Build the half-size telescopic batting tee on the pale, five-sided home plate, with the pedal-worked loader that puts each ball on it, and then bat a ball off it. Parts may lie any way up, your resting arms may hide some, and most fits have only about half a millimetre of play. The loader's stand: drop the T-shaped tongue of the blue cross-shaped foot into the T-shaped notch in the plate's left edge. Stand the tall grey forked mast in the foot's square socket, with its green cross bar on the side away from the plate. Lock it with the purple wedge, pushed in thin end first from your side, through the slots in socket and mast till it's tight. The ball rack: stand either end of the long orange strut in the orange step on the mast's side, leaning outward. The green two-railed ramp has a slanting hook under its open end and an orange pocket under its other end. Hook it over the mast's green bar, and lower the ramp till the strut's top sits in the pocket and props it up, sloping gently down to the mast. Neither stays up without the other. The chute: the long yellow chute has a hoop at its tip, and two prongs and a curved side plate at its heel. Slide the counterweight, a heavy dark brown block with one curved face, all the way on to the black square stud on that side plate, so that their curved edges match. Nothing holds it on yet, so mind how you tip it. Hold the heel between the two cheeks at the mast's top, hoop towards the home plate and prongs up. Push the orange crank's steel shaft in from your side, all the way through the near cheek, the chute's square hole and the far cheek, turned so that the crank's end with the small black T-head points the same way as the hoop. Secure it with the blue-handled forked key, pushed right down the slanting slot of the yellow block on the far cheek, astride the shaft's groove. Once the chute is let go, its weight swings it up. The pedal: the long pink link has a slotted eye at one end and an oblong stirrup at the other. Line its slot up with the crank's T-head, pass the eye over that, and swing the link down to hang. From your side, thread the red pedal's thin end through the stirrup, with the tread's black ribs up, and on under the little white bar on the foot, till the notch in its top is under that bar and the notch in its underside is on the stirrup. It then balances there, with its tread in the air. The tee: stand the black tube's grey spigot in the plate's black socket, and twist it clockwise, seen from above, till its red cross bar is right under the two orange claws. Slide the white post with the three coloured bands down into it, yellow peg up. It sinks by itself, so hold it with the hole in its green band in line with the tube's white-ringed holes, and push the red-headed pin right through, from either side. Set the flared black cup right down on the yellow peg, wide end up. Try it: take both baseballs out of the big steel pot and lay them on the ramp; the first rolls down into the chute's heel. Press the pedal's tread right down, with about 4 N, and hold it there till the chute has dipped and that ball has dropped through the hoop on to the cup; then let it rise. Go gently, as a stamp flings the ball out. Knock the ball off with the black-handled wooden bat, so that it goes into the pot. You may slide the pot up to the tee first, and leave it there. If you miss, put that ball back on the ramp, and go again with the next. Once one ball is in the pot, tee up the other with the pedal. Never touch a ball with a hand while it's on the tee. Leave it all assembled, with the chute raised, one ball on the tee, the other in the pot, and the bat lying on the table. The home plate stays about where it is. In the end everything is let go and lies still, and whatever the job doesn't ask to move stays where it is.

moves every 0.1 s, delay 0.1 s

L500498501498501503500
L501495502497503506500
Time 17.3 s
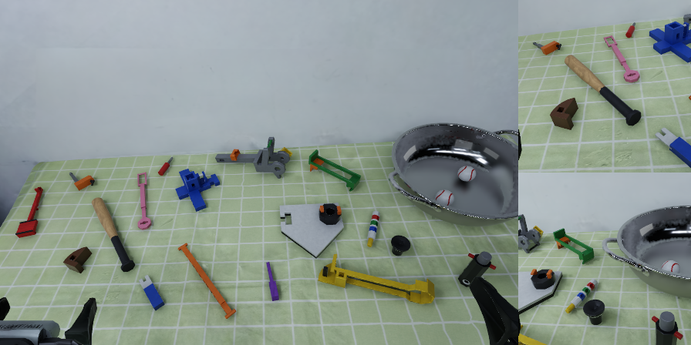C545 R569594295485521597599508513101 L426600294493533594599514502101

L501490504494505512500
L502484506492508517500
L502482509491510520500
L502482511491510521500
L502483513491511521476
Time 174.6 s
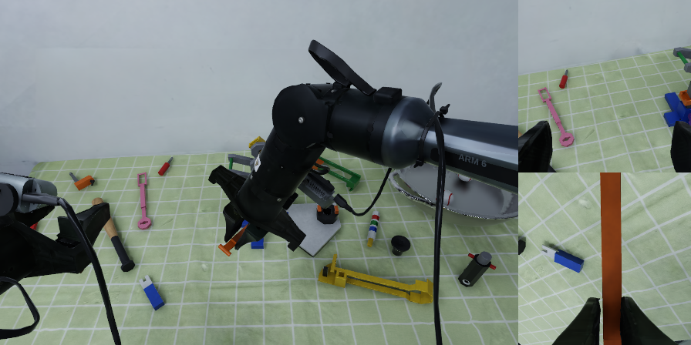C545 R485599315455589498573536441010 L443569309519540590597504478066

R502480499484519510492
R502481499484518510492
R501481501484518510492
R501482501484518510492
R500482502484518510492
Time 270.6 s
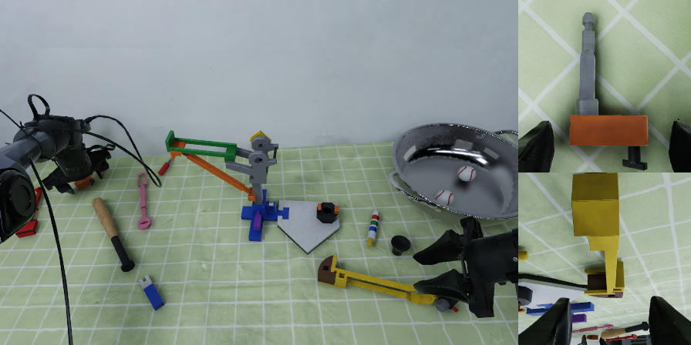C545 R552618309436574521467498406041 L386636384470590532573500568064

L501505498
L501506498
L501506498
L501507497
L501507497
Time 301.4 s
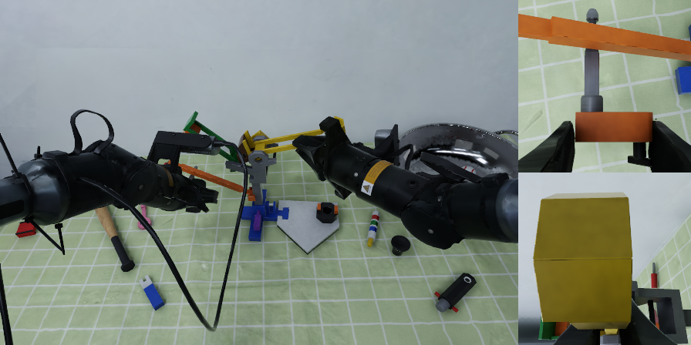C545 R511587352439519577525597495009 L461610346509583556598502481041

L511486498499498501490
L511487498
L511488497499499501490
L510489497
L510490498498500501490
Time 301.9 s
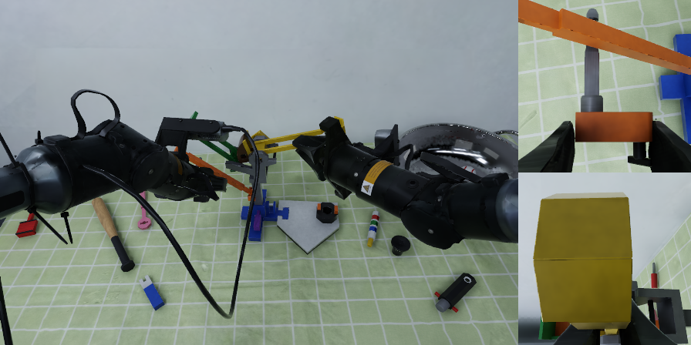C545 R511587352439519577525597495009 L466603346507583555599502484041

L510491498
L510492498
L509495497
L508497497
L506500498
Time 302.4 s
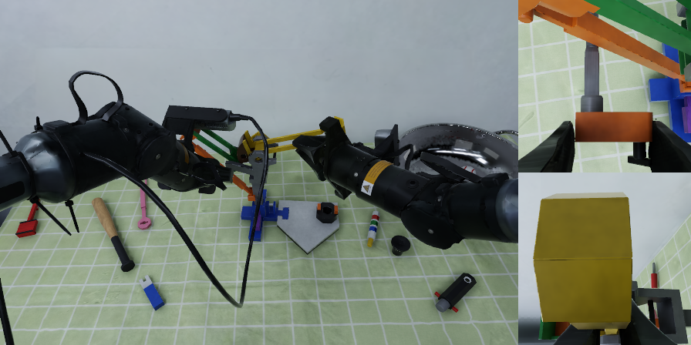C545 R511587352439519577525597495009 L468599346506584554599503484041

L504501498
L504502499
L504502499
L503502499
L503502499
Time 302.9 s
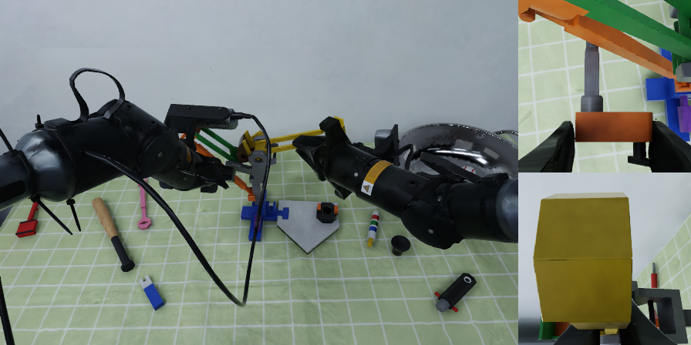C545 R511587352439519577525597495009 L469598345507584554599502484041

L501502499
L501502500
hold
hold
hold
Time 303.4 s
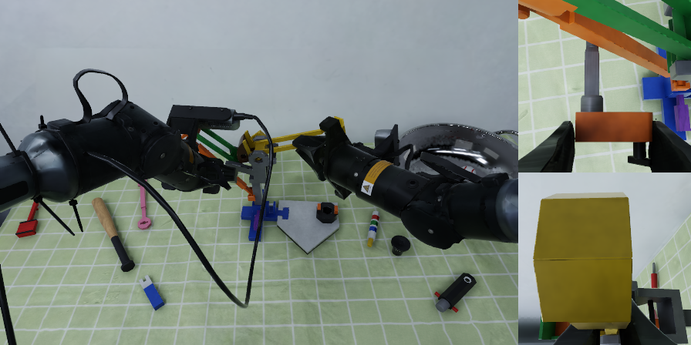C545 R511587352439519577525597495009 L470599345507584554599502484041

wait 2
L499500499
R500499500
hold
R500498500
R500498500
R500497500
R500497499
R500496499
R500496499
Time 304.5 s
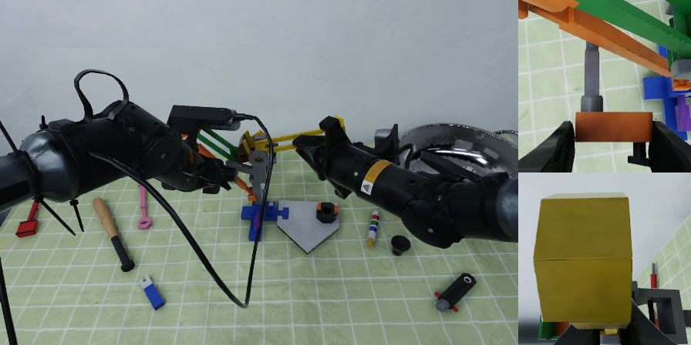C545 R511587352440520577525597495009 L470599345507584554599502484041

R500496499
R500495499
R500495499
R499495500
R499496500
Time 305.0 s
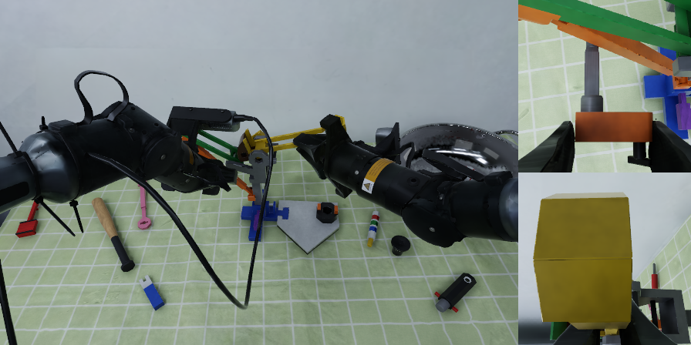C545 R511586352440520577525597495009 L470599345506584554599503484041

R499496500
R500496499
R500497499
R500497500
R499498500
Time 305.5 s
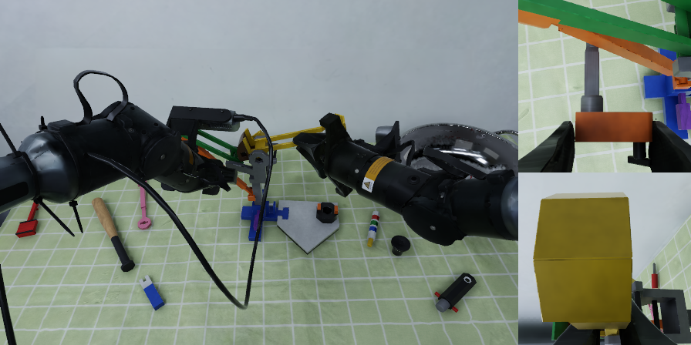C545 R511585352440520577525597495009 L470599345506584554599503484041

R500498500
R500498500
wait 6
R500498500
R500498500
R500498500
R500498500
hold
hold
R501500500
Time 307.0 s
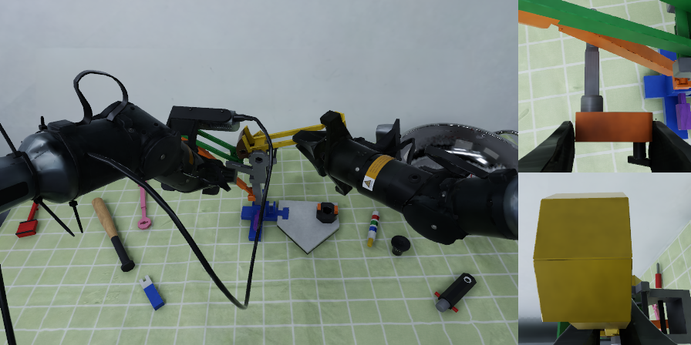C545 R511584352439519577524597495009 L470599345506584554599503484041

hold
hold
hold
hold
R502501500
R503500500 L501499500
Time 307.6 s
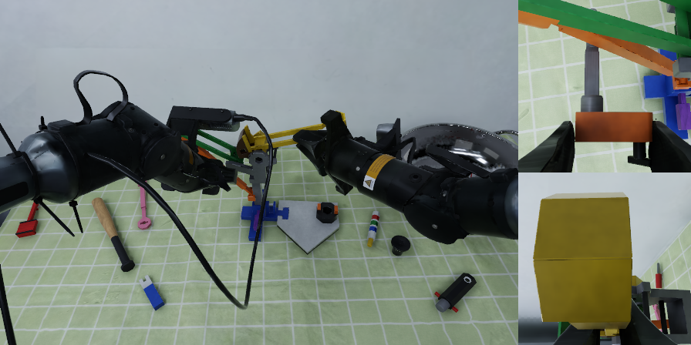C545 R511584352439519577524597495009 L470599345506584554599503484041

R505499499
R505499499 L501499500
R506500499 L501498500
R506502498 L502498500
R505503498 L502498500
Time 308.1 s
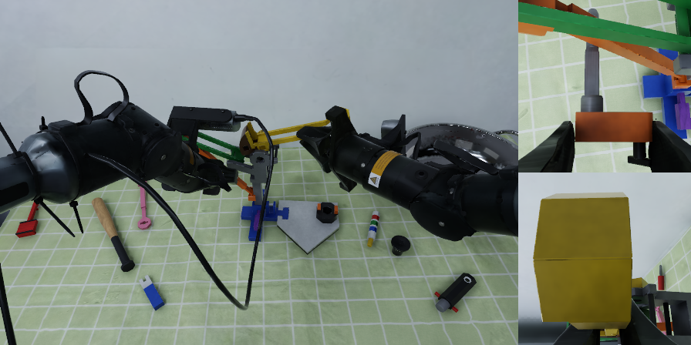C545 R512582352439518577524597496009 L470599345507584554599502484041

R505503498 L501498500
R503504498 L500498500
R502504498
R502504499
R501504499
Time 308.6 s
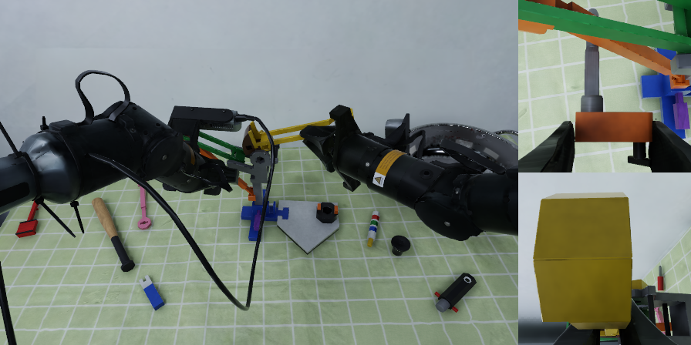C545 R514582352439518577524597496009 L470599345507584554599502484041

R501504499
R500503499
hold
hold
hold
